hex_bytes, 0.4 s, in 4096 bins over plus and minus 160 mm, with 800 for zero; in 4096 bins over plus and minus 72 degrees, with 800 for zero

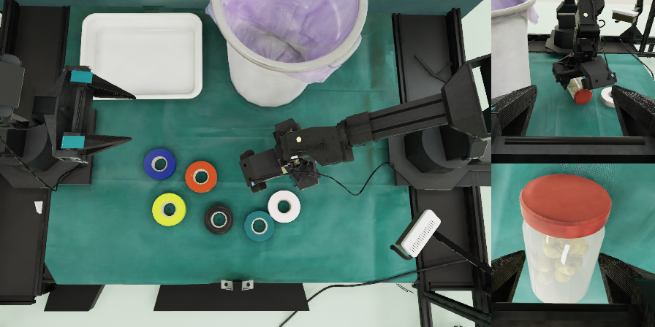R 149 757 138, 24 97 8, -34 0 94, 67. L -181 515 160, 100 6 -3, -3 -3 -100, 67. Camera 785, 3 99 16, 100 -3 0

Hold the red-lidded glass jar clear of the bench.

7FB7FF80B8067FA808985800800800800800800000
